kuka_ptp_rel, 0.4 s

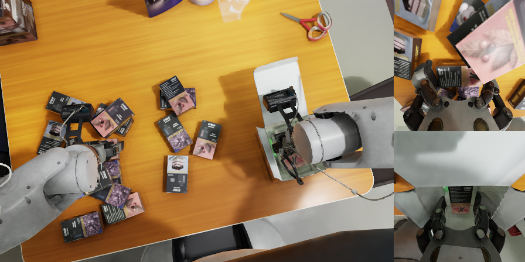R joints 29 -42 -57 -125 47 47 15, 288 -223 60, 10 1 -100, 10 -99 0, 67. L joints 26 -32 3 -108 2 44 -34, 382 242 15, 33 -3 -94, -10 -99 0, 106. Camera 220 19 881, 17 -3 -98, -20 -98 0

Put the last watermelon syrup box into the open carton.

R: PTP_REL {A1 11.22, A2 0.82, A3 -2.28, A4 -4.61, A5 2.17, A6 0.84, A7 5.41}
R: GRIP(68.8)
L: PTP_REL {A1 -6.34, A2 7.36, A3 -3.54, A4 -15.23, A5 2.52, A6 5.95, A7 -11.47}
L: GRIP(91.3)
